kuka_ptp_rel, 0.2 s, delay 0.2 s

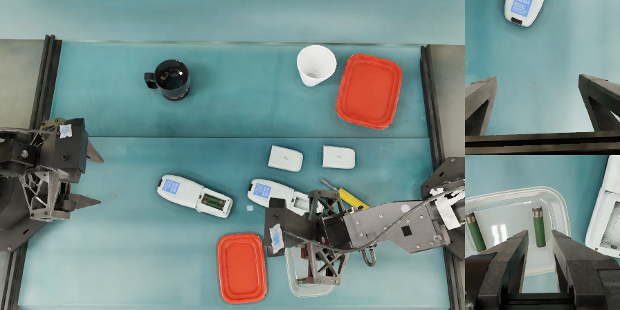R joints 14 2 35 -5 43 20, -74 -128 62, 0 18 -98, 100 -5 -1, 18. L joints 2 -44 56 0 50 0, 10 240 157, 2 -46 -89, -100 -4 0, 66. Camera -144 7 835, 29 1 -96, 2 -100 0

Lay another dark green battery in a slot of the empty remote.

R: PTP_REL {A1 0.66, A2 -1.10, A3 1.52, A4 -0.02, A5 -0.94, A6 -0.18}
R: GRIP(19.0)
L: GRIP(66.5)
